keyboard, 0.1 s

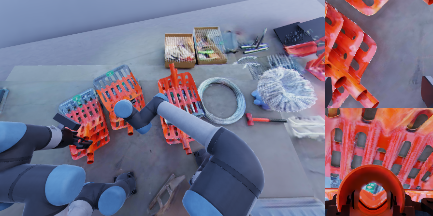R -242 697 246, -25 88 39, -84 0 -54, 26. L -385 541 16, -1 100 2, 89 2 -46, 85. Camera 897, 0 95 30, 100 0 0

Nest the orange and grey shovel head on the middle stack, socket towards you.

R> a2 f3 s1 e1 x26
